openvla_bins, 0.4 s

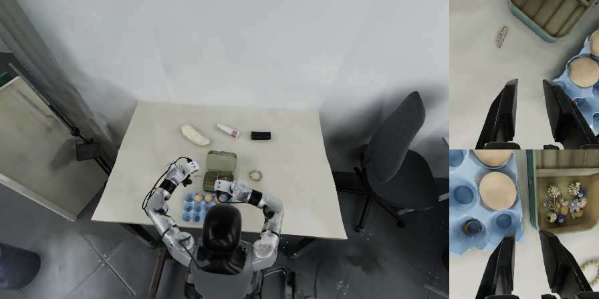R 20 214 1120, -26 34 90, 21 -89 40, 24. L -172 153 1133, 27 39 88, 52 71 -47, 26. Camera 1119, 1 -56 -83

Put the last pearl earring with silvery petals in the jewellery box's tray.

127 171 98 106 127 54 73 128 128 128 128 128 128 80
